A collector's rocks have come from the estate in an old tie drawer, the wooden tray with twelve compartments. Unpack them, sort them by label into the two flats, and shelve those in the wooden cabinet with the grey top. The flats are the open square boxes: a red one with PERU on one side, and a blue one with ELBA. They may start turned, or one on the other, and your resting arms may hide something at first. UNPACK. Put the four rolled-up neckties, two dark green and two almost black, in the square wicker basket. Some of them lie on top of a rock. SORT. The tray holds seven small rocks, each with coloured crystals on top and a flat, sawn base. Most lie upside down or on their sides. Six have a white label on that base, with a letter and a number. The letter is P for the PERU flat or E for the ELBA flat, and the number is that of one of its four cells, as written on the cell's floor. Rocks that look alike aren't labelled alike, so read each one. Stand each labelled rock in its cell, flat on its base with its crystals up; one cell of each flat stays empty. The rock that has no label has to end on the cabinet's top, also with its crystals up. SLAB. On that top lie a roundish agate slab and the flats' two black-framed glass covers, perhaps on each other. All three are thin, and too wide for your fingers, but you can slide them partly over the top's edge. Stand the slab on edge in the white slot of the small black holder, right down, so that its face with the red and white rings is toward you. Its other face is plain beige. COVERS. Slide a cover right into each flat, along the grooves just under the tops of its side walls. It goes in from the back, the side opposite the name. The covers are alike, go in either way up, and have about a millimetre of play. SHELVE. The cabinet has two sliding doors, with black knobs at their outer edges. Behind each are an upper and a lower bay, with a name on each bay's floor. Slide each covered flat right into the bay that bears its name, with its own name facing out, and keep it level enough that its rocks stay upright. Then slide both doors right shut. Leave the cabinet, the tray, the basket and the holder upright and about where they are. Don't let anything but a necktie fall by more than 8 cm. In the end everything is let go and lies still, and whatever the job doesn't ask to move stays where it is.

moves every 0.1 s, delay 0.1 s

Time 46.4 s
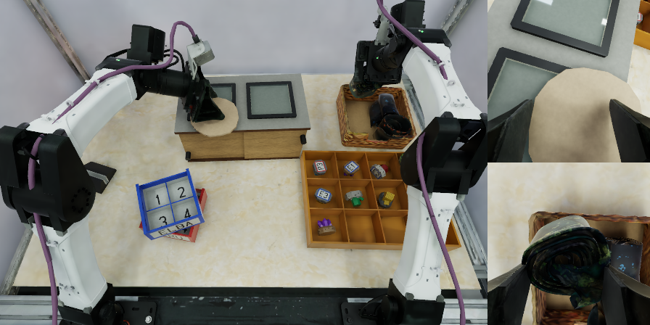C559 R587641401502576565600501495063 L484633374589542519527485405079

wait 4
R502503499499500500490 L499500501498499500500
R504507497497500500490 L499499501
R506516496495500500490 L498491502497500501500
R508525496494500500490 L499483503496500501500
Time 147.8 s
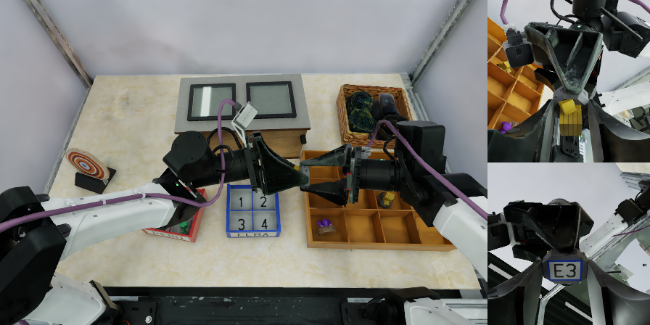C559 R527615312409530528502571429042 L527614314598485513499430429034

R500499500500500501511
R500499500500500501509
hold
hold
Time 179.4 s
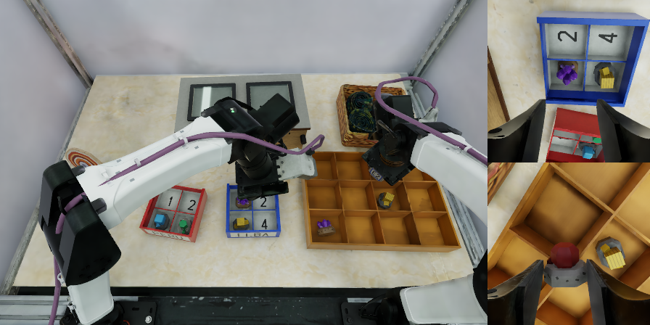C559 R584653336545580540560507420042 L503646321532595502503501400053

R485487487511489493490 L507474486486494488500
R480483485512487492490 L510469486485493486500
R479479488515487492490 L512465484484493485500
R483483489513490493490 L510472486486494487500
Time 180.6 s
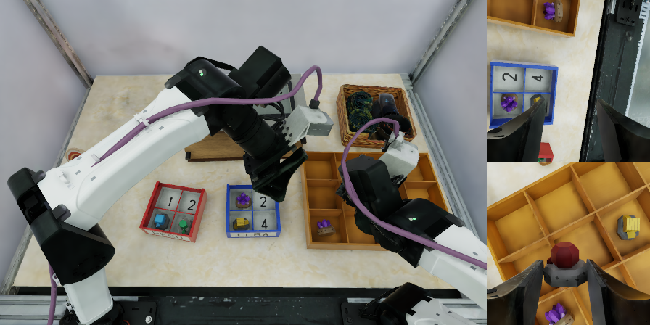C559 R563643319532553578589510456042 L516620309566572478512461409053

R473480482516487490490 L509480497493497490500
R468478481517484490490 L506486501496498492500
R471477483518486490490 L504490504498498494500
R473478484518487490490 L502492505500499495500
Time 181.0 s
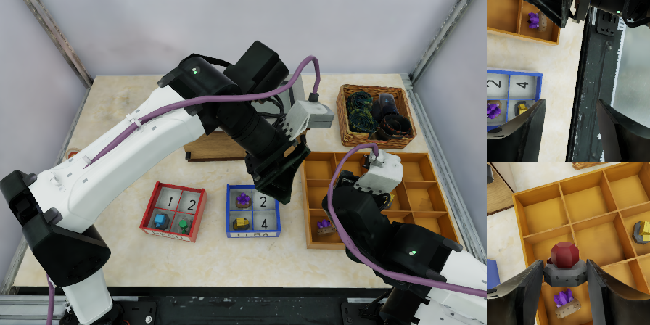C559 R552638313518539590597506478042 L518617306570567475512455411053

R472477485518488490490 L502494506500499495500
R470477485518487491490 L501494506500499496500
R469476486518487491490 L501495505501499496500
R468476487518487492490 L501498503
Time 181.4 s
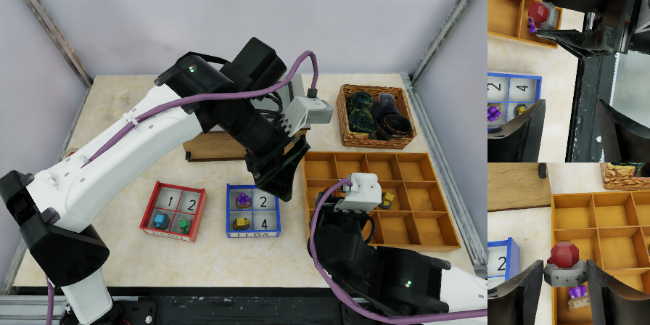C559 R540634307503523597600497498042 L518616308572565476511455412053

R466475488518486492490
R467475489517487493490 L500503499
R474477493513490496490 L499506499
R477478494511491498490 L499507499498500502500
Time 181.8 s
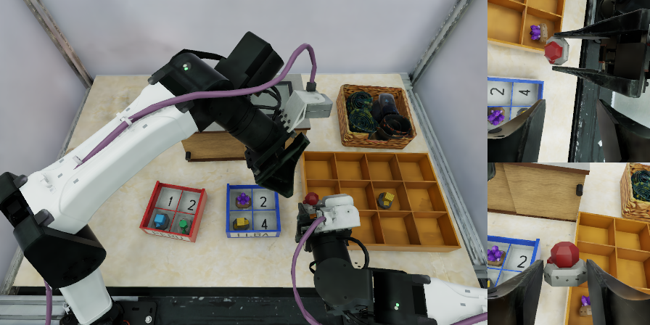C559 R530630303488507599598485513042 L519614308574563477510456411053

R480479495510492500490 L498506499
R480482494509491500490 L499505499
R482485495507491500490 L499504499
R484486496506492501490 L499503500
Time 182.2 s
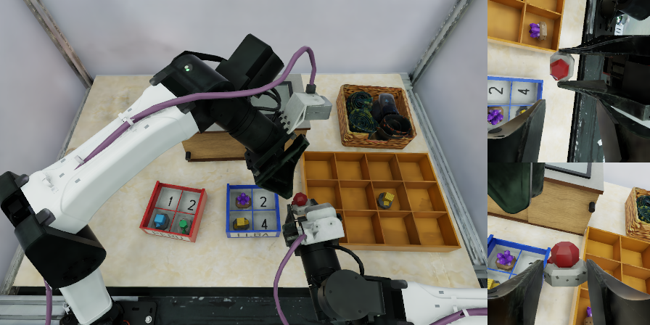C559 R525627302483501599596480517042 L518615308573564476510455411053

R488488496505493502490
R487492496504492501490
R486494495504492500490
R485494495504491500490
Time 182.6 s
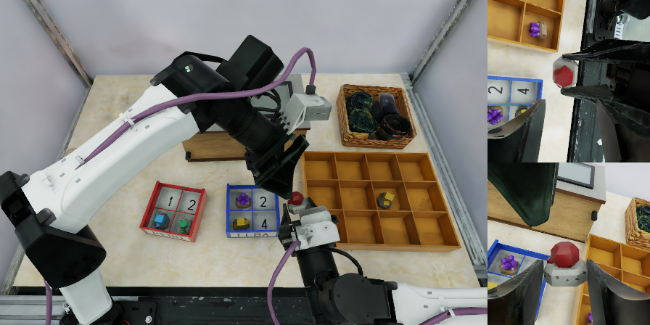C559 R524624302481498598596479518042 L518615308573564476510455411053

R483494495504490499490
R485495496504491499490
R488495496503492500490
R489497496502492501490
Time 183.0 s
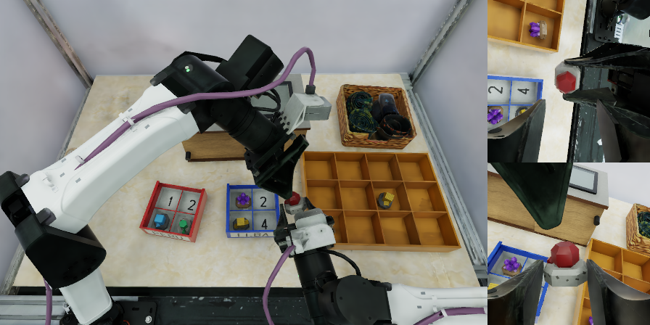C559 R522624301479497598595476519042 L518615308573564476511455411053

R490497496502492501490
R491497497502493502490
R491498497502493502490
R492498497501494502490
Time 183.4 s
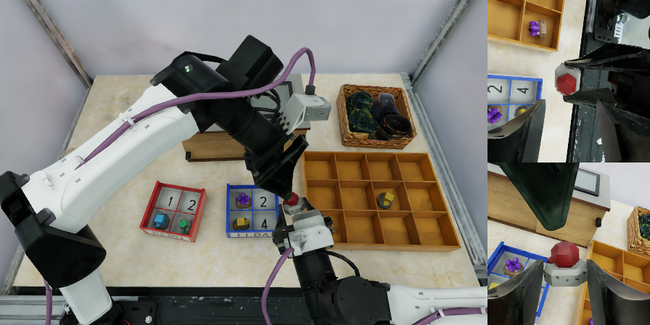C559 R521623301477496597595477522042 L518615308573564476511455412053

R494499498501495501490
R496499499
hold
hold
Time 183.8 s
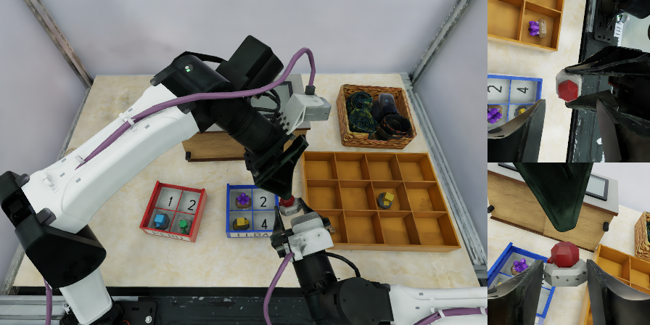C559 R519623300472494596594477526042 L518615308573564476511454412053

hold
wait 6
L504505499502500499500
L508510499503499499500
L510520494
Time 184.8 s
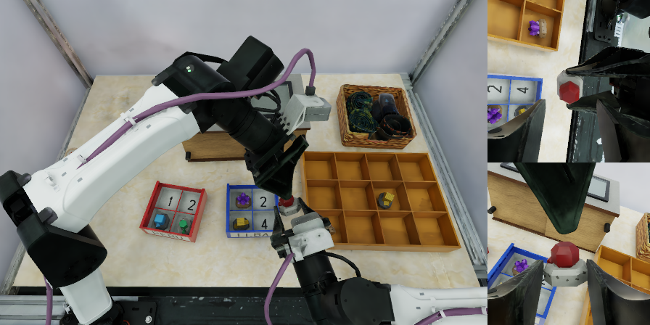C559 R519623300472494596594477526042 L518617308573564476511454412053

L511526489
L509521488504499499500
L509512489505499498500
L508503494506499497500
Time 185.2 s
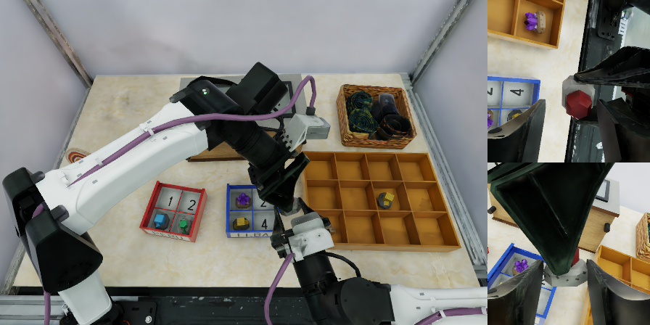C559 R519623300472494596594477526042 L520627305571565473513451414053

L505501496506499498500
L503499497505499499500
L501498497505499499500
L500497497505500499500
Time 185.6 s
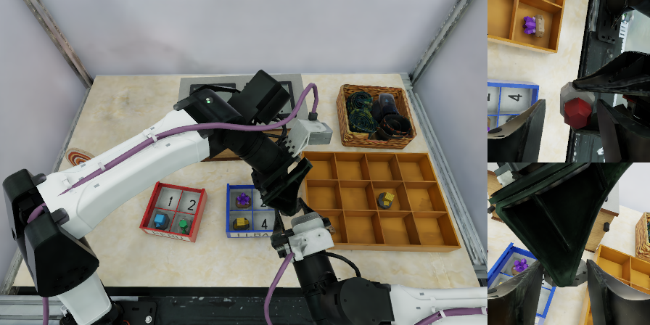C559 R520623300472495596594477526042 L521627304572564474513451414053

L500497497505500499500
L500497497505500500500
L500497497505500500500
L500497497504500500500
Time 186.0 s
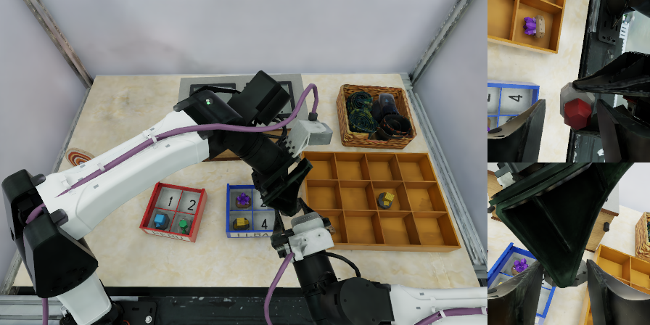C559 R520623300472495596594477526042 L521627304572565475512452413053

L500498499503500500500
L500500501502499500471
L500502501501499500471
L500502500500500500478
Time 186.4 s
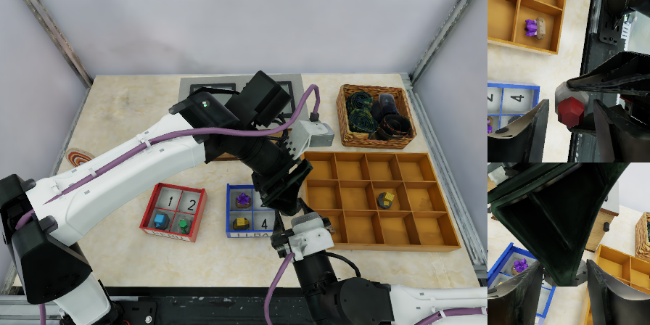C559 R520623300472495596594477526042 L521626303573565477512455412034

L499501501500500500491
L499501501500500501491
L499501501500500501491
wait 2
R500499500500500501514
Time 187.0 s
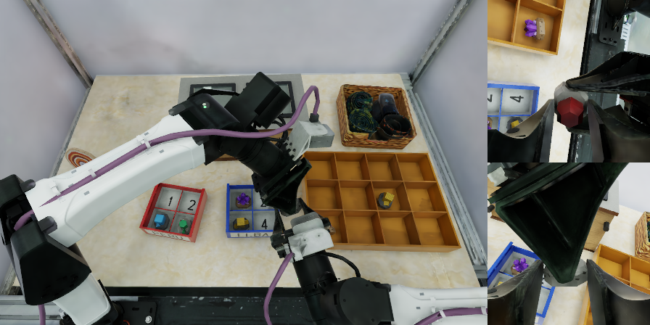C559 R520623300472495596594477526042 L521626303573564477512455412034

R500499500500500501511
R500499500500500501509
hold
L502499499
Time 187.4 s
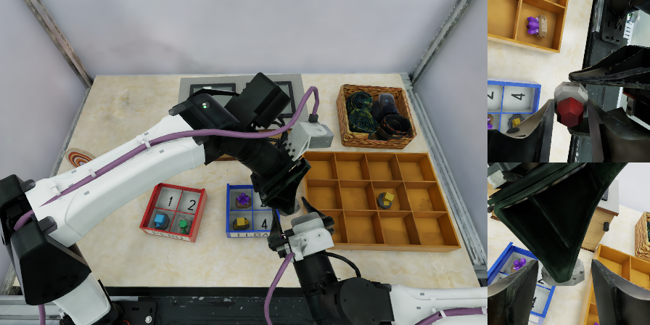C559 R520623300472495596594477526052 L521627304572566478514455412034

L502498499
R500499500 L502498499
R500498500500501501500 L501499499
R503506498500501500500 L500495502
R505514495499501498500 L498492504
R515522497496503499500 L495496510504502501490
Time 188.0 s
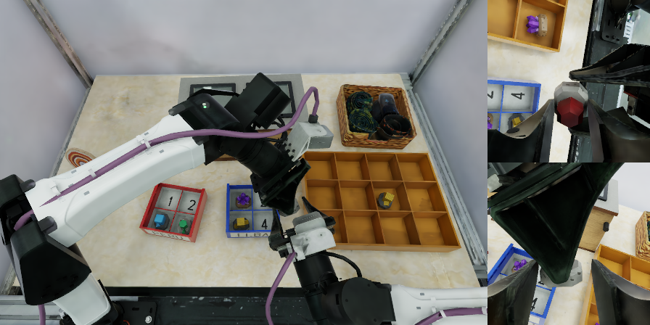C559 R520623300473494596594479525052 L521626304572566478513456411034

R524527499492506501500 L493503515508504503490
R534526506487510503500 L490520520512505507490
R542526511483514503500 L487536525516504511490
R537526511485513499500 L485536522514503511490
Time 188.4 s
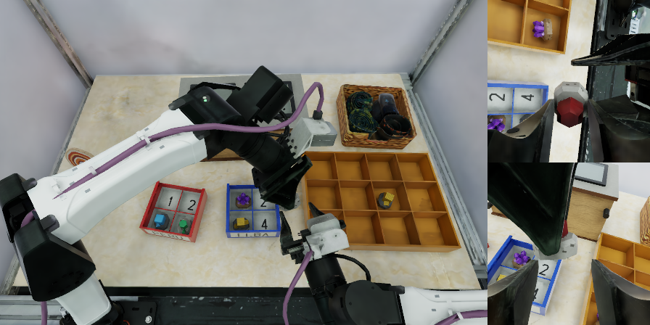C559 R527628300477500597597489523052 L520627307570569481509465407034

R537526512483513497500 L485542521515503512490
R539530512481513496500 L486546523517504512490
R533526509483510495500 L489541520515503510490
R535526508482509497500 L490543523517504510490
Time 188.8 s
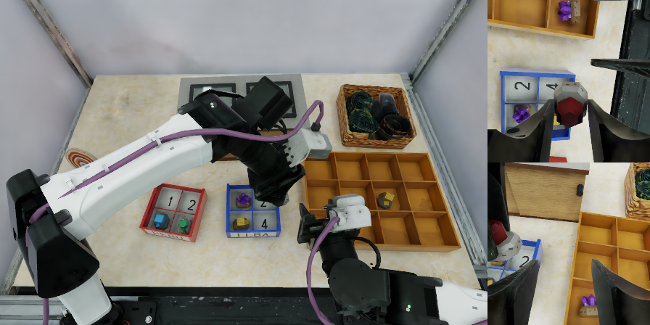C559 R538632305492514599600495509052 L516637312562578488508478403034

R535525508481509499500 L492544525519505510490
R531520507484508500500 L493537522517504508490
R532519508482509501492 L493541523518504509490
R531519507481508503492 L493541523519505509490
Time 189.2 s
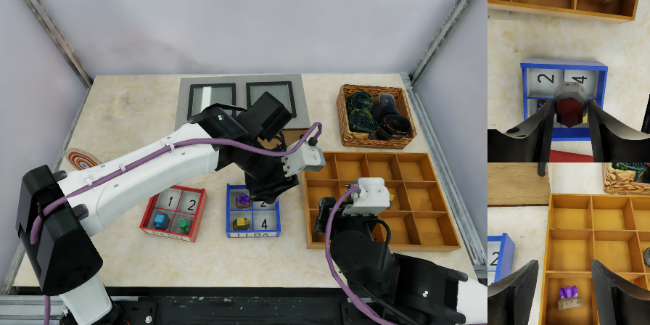C559 R548637308502528596600498499050 L513647318555584497505493400034

R526514506483506502494 L496534519516504507490
R528514507483507504500 L497530517514503506490
R527514507482506505500 L498524515512502505490
R522511506485505504500 L498519512510502504490
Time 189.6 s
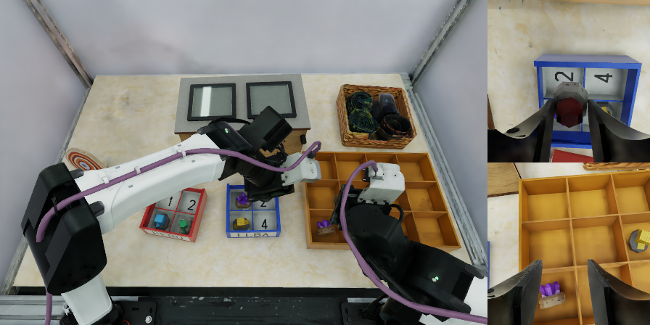C559 R558641311512543590599502486044 L512654323550586506501506400034

R525512508483506504500 L498515507507501503490
R523514508482504504500 L499512504504501502490
R521511507484503503500 L499510502502500502490
R525511508483504503500 L499510500
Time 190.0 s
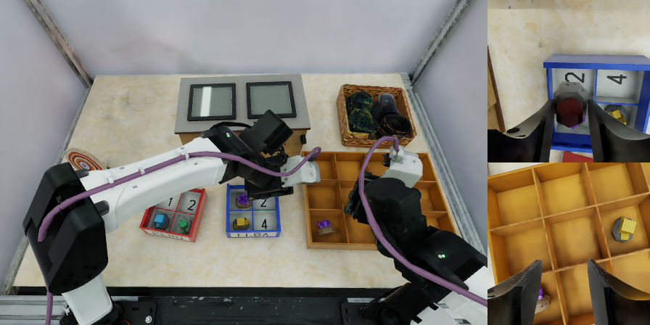C559 R569645315522557579595505471044 L512656325549587509500510401034

R524511509483504505500 L499510500
R520507509486503504500 L499509500
R525508511485505504500 L499506499
R523511509484504504500 L499503500
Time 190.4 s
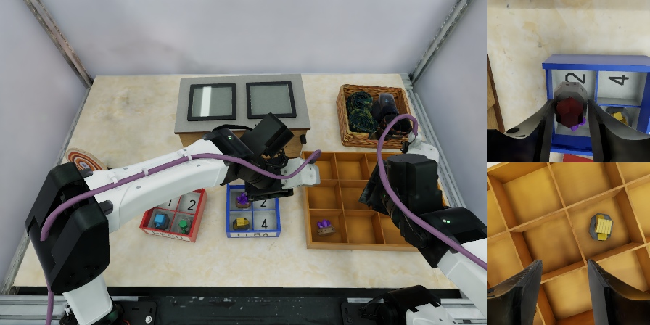C559 R577650318524571566592504461044 L511658325548587510500511401034

R522506509487503504500
R523505509488504504500
R518504507489502503500
R517504507489503503500
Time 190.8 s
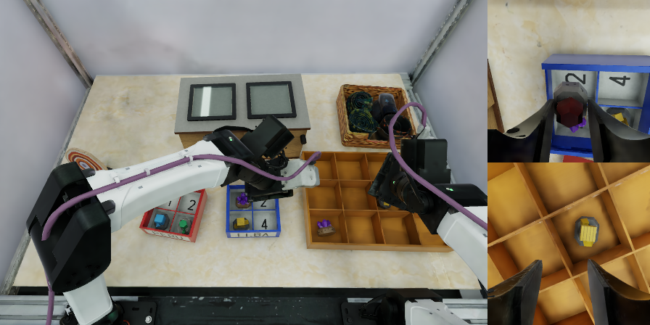C559 R584653320526579556589504454044 L511658325547587510500512401034

R516503506490502502500
R513502503491502502500
R509500501494500501500
R508500500495500501500
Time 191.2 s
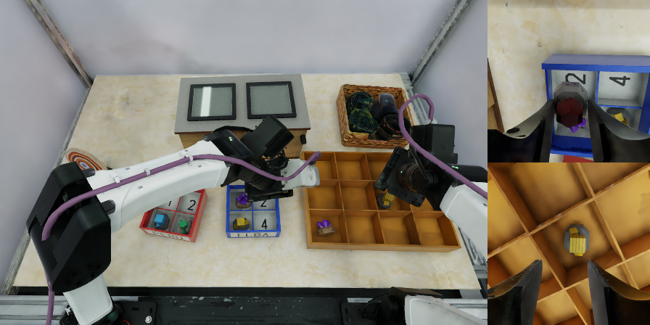C559 R588654323526583549586503449044 L511658325547587510500512401034

R508500500495500501500
R510500502494501501500
R510500503494501500500
R510500502494500500500
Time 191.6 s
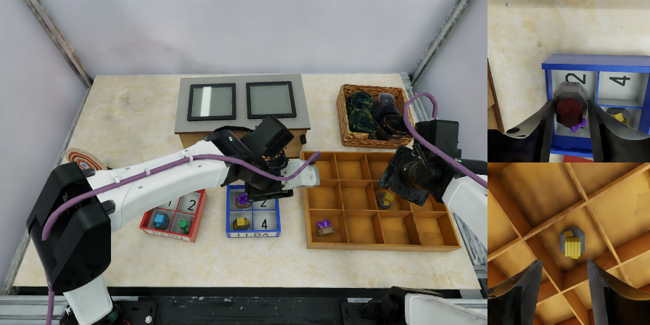C559 R590655323525585545585503447044 L511658325547587510500512401034

R508500500495500500500
R506499499496499500500
R504498499497499500500
R503497499497498500500
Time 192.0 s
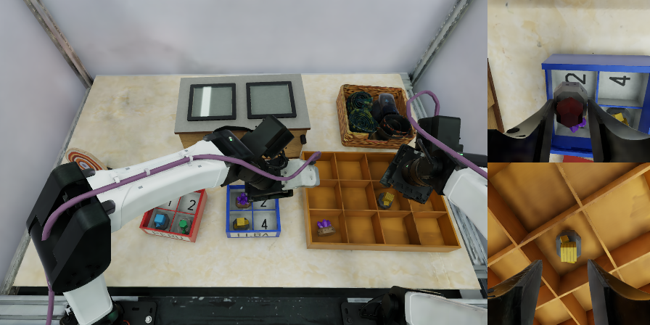C559 R591656324525587543584502446044 L511658325547587510500512401034

R503497499497498499500
R503497500497498499500
R502498499
R502499498
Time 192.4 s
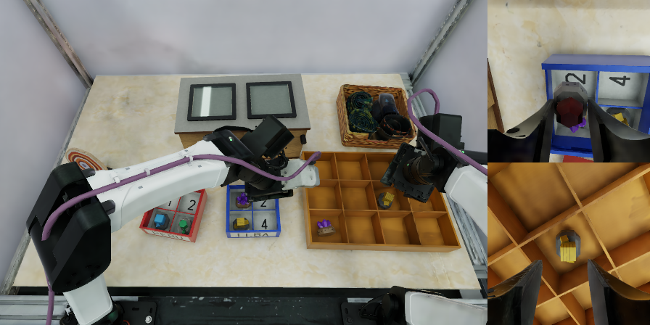C559 R592655324525587542585501447044 L511658325547587510500512401034

R501500498
hold
hold
hold
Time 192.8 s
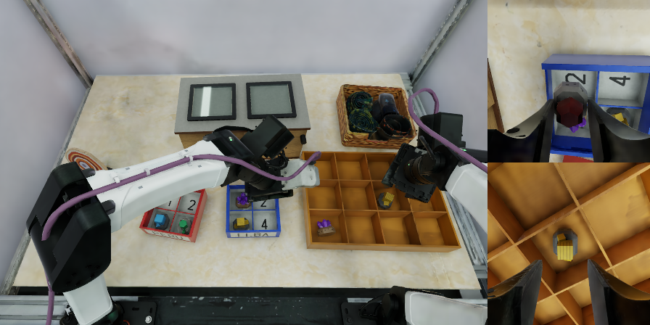C559 R592655323525588541585500448044 L511658325547587510500512401034

hold
R499500500500498501500 L501507501501498499490
R499501500499496503500 L501515503501496499490
R498502499496491505500 L502527505502493499490
R497503499494488507500 L504532509503491498490
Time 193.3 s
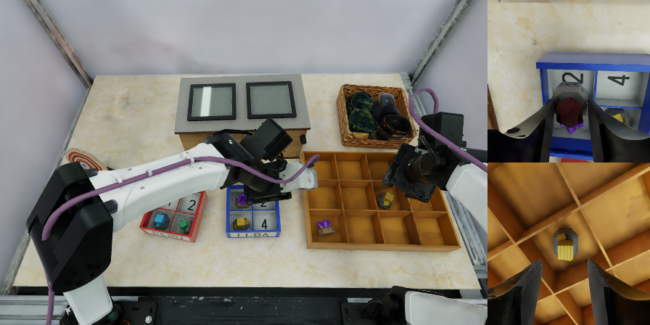C559 R592655323523588541586501450044 L510662324546588510501510401034

R495504497492484508500 L506532510503492498490
R493505495491482509500 L507530509502494499490
R492505494492484508500 L506523508502496499490
R492504494493486507500 L505517507502497499490
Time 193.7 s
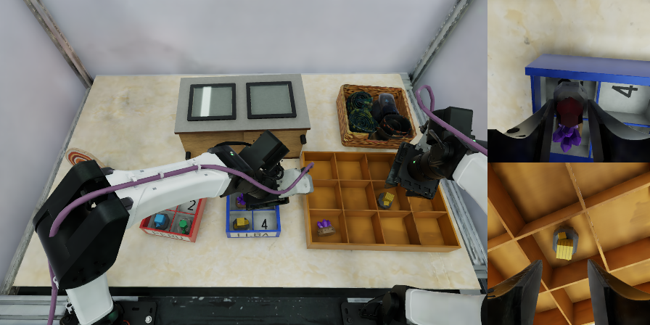C559 R593655324511592537592504461044 L510670325546588512506511401034

R493503496496490505500 L504511505502497499490
R495501497498494503500 L504509505501497500490
R497505500500497502500 L503508505
R499510502 L503508504
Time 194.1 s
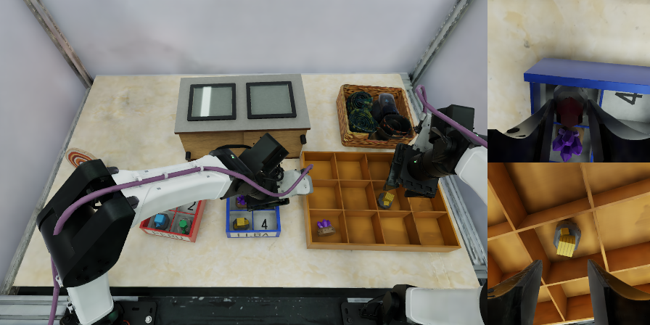C559 R592656323506594534595506468044 L510671325547587513506512401034

R499520502 L503507504
R500530503 L503506504
R499535500 L503505504501498500514
R498535498 L503502503501499499507
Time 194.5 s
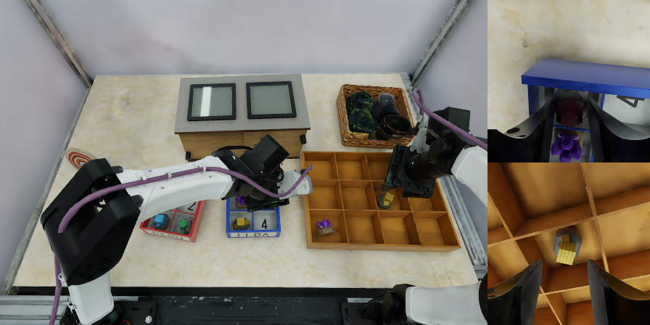C559 R592663323505594533595506468044 L510673325546588514508512401039

R498528499 L503501503501500500505
R499523500 L501501500
R499518500502499501500 L498496498
R498516498 L497490497499500501500
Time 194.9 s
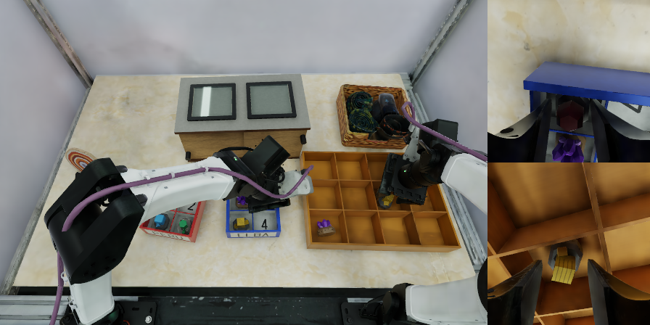C559 R592668323505594534595506468044 L511674326546588515508512401040

R498512497 L496477496
R497510496 L495465494498500502500
R498508495 L497451494
R498508495 L498440495500500500500
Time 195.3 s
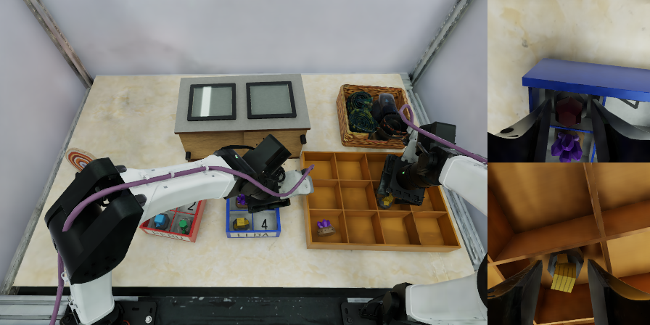C559 R592669324505594535595507469044 L511669325544589513508511401040

R498508495 L499443497502500498500
R498508495 L498452497502500498500
R498506495499500501480 L495469496
R500504497499501500480 L495481496
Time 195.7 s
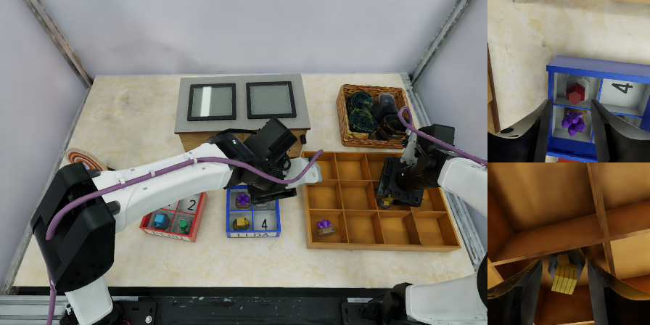C559 R592671323504594534595507469039 L512658326546587515508513401040

R500501499499501500485 L494486496
R500501499499501500487 L496486497
R500501499499500500487 L497485498
R500501499499500500487 L497485498
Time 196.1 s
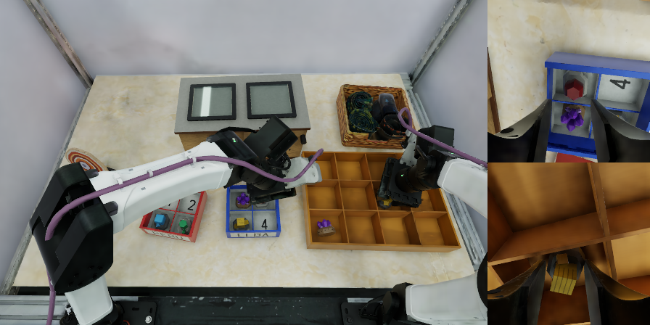C559 R592671323504594534595507469037 L511658325545588514508512401040

R499501499 L498485499
R499501498 L500487500
R499497496498500500490 L501492501
R498494493497500501490
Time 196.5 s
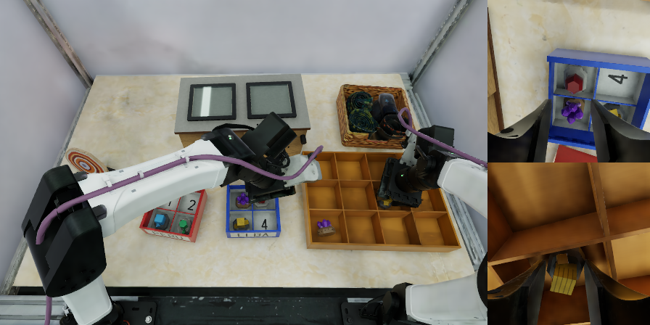C559 R592671323504594534595507469037 L511654325546587515508513401040

R498483493497500501490 L499504499
R498475492497500501490 L499504500
R498469494 L500504500
R500466499 L500504500
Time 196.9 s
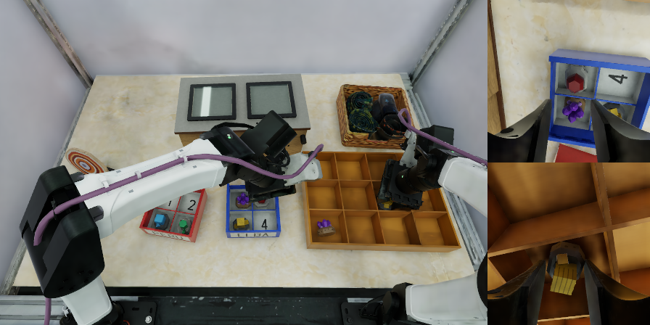C559 R591669320502596529595507469037 L511654325546587515508513401040

R501466504503500499490 L500503500
R501469505503500499490 L500503500
R501473505503500499490 L500504500
R501474505504500499490 L500503500
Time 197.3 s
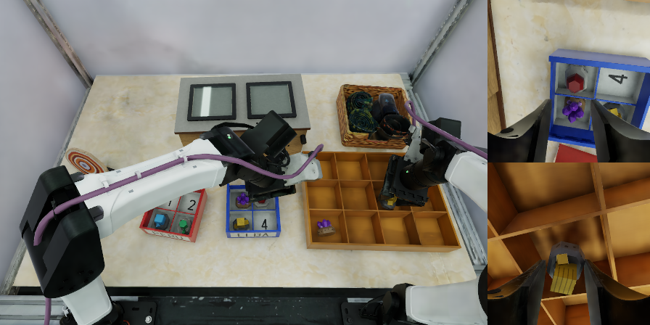C559 R591664321502596529595507469037 L511654325546587515508513401040

R502475506504500499490 L500503500
R502473507505500498490 L500503500
R502474508506500498490 L500503500
R502477507505500498490 L500503500
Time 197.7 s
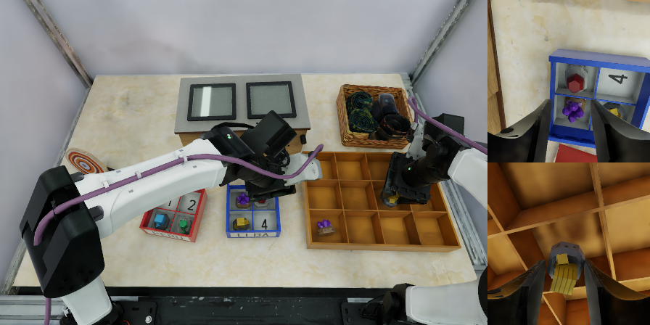C559 R591662321502595530595507469037 L511654325546587515508513401040

R501479505505500499490 L500503500
R501481505504500499490 L500503500
R501482505504500499490
R501482506504500499490
